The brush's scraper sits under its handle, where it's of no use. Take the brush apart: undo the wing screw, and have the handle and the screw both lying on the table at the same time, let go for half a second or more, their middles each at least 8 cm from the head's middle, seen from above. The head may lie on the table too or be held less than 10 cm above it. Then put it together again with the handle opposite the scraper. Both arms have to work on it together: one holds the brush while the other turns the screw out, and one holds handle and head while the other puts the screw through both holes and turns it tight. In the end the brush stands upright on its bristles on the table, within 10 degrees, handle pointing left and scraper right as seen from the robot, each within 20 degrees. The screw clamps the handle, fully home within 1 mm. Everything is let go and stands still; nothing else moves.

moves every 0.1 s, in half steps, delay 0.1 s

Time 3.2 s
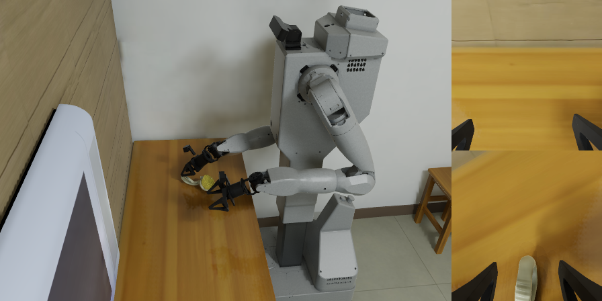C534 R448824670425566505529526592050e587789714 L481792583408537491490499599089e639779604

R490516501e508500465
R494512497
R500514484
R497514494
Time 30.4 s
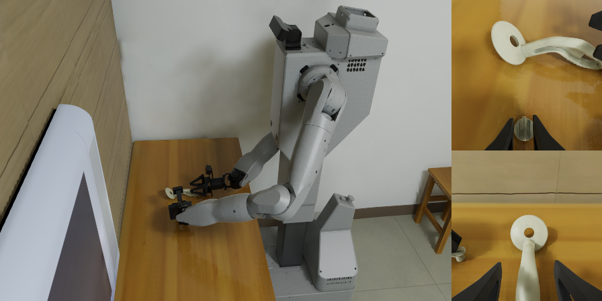C534 R458822641401510489489500599048e585788723 L444829615476552582596500528017e551756536

hold
R494470499502496498500 L500488500
R488442497502494498500 L500474500
R484428496500492500500 L500468498
R461452492504482498500e476498518 L505450494500496502500
R442468482509472495500e449496523 L507434493500490502500
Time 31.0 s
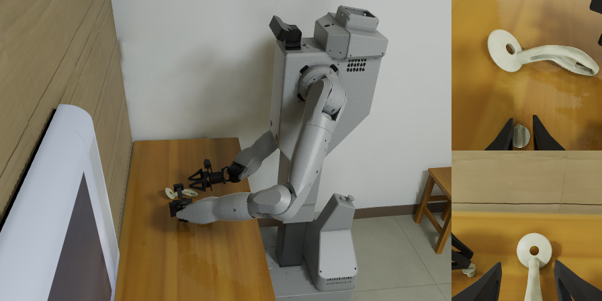C534 R456812639402511483483500599048e583788725 L445826617477552582596500527017e551755535

R452482493507482495500 L509450495502492502500e529492475
R451482491506478497500 L522470498502480502500e551502477
R448490481509468495500 L539484508504466500500
R444496480511464493500 L570492523506468501507
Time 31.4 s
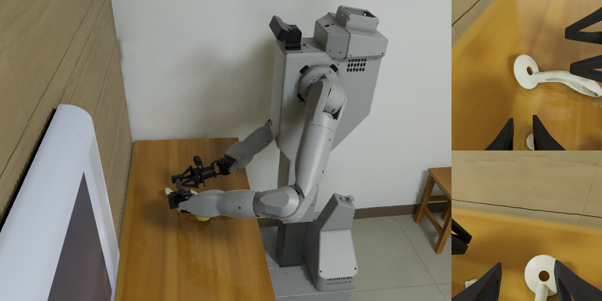C534 R447809635407516466465496594048e574787729 L443813616463550578591504541017e558753529

R434490493513466495500 L563500516504466500507
R441490492513466495500 L555500514504464502506
R449494489511466495500 L551496515506464503500
R462498482511466493500 L548498519506466503505
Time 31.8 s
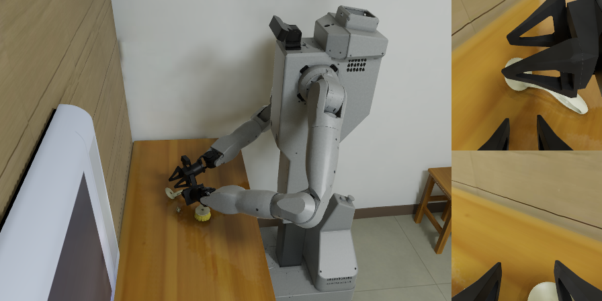C534 R436808630423525442438492578048e557782736 L454811620439545566575505566026e573756526

R468500483511466493500 L548504521506466503500
R476498481511464493500 L542504524506464503500e561538528
R478498484511466493500 L535500532508464503500e556546542
R484498482511466493500 L534504544510466503506
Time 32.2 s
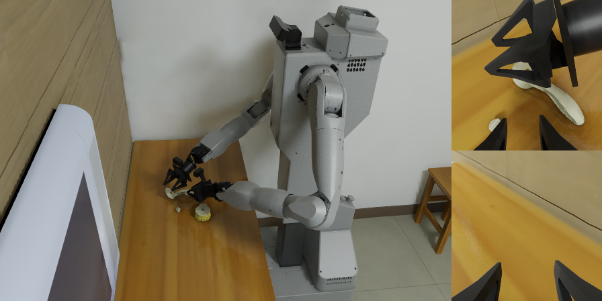C534 R434809625440533427421491561048e545778738 L458810621424542550557506582029e583760529

R490500481511466495500 L530506545508466503506
R498500480511466495500 L518506542508464505506
R502500480511466493500 L509502545508464505500
R506500481513466493500 L499504548508464505500
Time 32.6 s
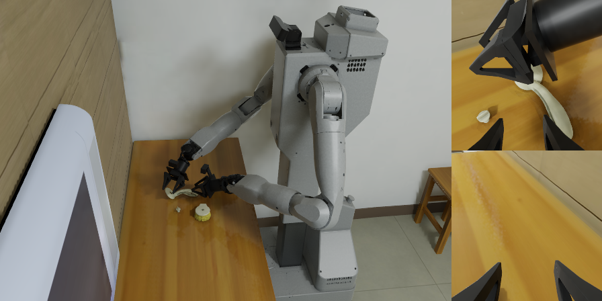C534 R435811620463541417408493538048e533773739 L462811628412537529533504594036e590770541

R506500481513466495500 L495506550508464505500
R510498483511466495500 L491512549508464505506
R507496487509470495500 L493512546508468505506e520550617
R503494490504480498500 L495510534506478503500e524536597
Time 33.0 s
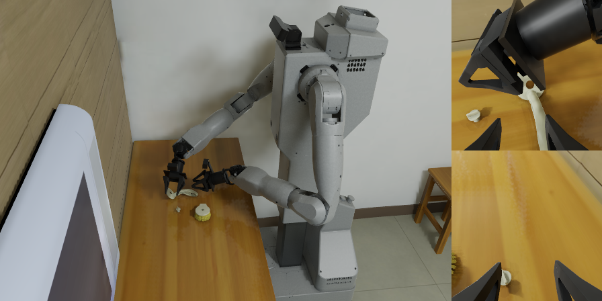C534 R439813617490551414401497510048e523767737 L460812637405531505505502600042e592781561

R501492490502486500500 L500516522504484500500
R507496495502486498500 L502524516502490500500
R508502497504488498500 L499522506500490500500e521512550
R504500496504490498500 L500518504500492500500e527512555
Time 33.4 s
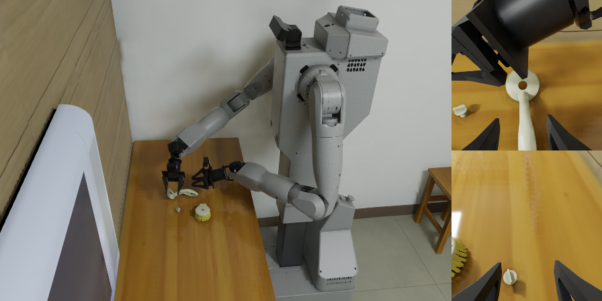C534 R440812616497552415400498502048e519764736 L459814640405530498497500600042e595785573

R503496494502490498500 L505520515502492498500
R501494494502492500500 L508522523502494498500
R503496494502492500500 L503518510502494500500
R504500496500492498500 L500510504e524506545
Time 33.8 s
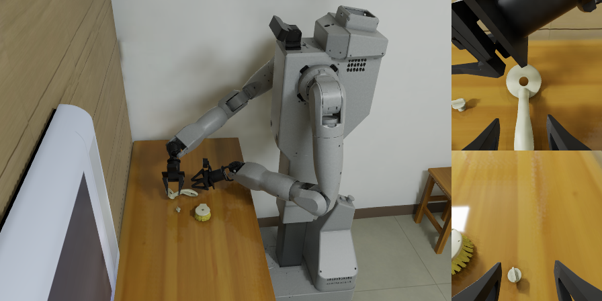C534 R441812616503554416400499495048e517763735 L459817642405530493492499600043e597787581

R500500496 L500506500e522504536
R498498496 L510510505
R500496496 L511510513
R500498496 L504506498
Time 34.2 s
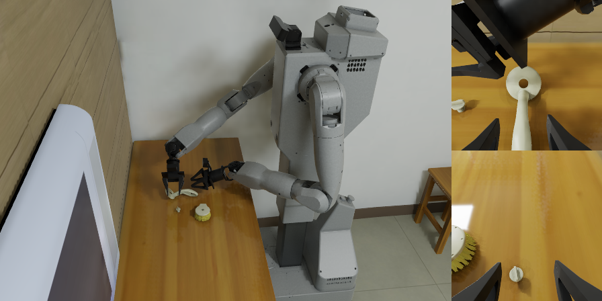C534 R441812616506554416400500493048e516762734 L459817643405529491491499600043e600788586

R500498496 L501504494
R500498496 L502504498
L502504498
hold
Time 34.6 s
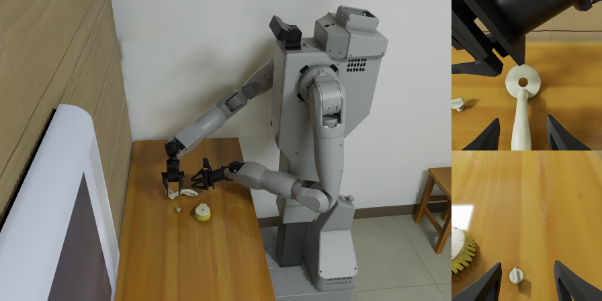C534 R441812616506554416400500493048e516762734 L459817642405529491491499600043e600788586

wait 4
L496520500
L494538499502500500500
L492540497
L494518501e508502525
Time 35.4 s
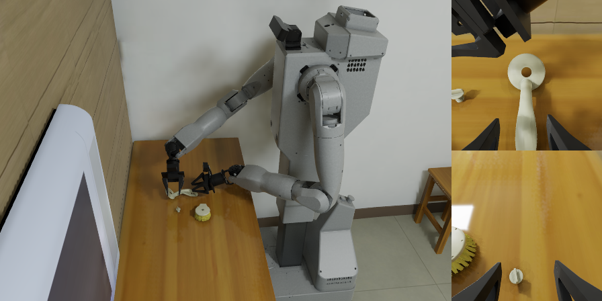C534 R441812616506554416400500493048e516762734 L459824641405530491490499600043e600788587

L489508505502502502500e507502529
L491508507
L497516510504502502500
L498518504
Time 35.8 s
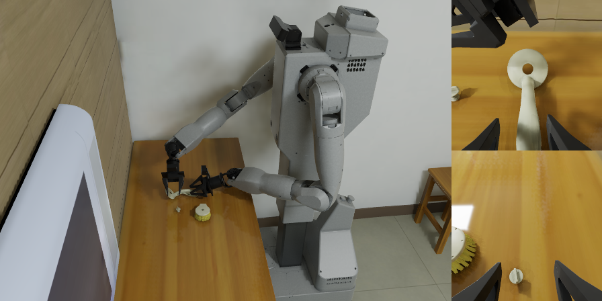C534 R441812616506554416400500493048e516762734 L457827640405530492491497600043e600788590

L496512502
L496510504
L493508505
L493506505
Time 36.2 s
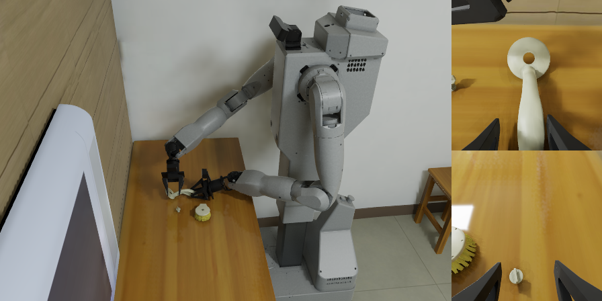C534 R441812616506554416400500493048e516762734 L458831640405530492491498600043e600788590

L494498503
L494492503
L495492506
L495492506
L496492504
L496494504
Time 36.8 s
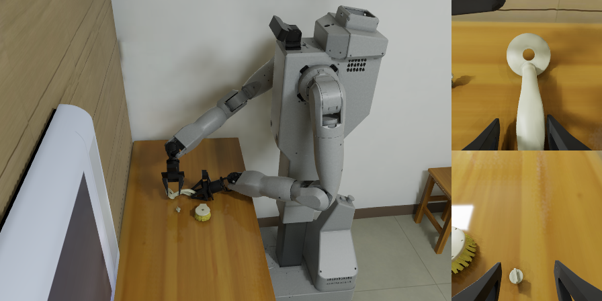C534 R441812616506554416400500493048e516762734 L457832640405530492491497600043e600788590

L496496502
hold
hold
hold
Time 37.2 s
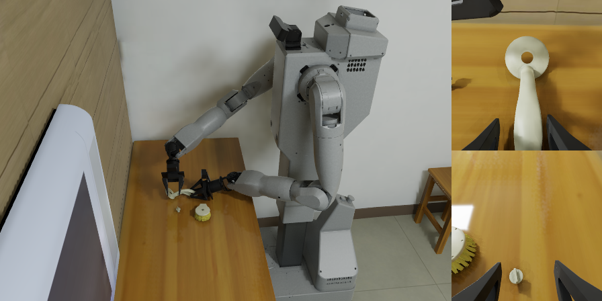C534 R441812616506554416400500493048e516762734 L457831641405529492491497600043e599788591

hold
R500500500500500500469 L500500500500500500460
R500500500500500500469 L500500500500500500460
R500500500500500500482 L500500500500500500473
L500500500500500500478
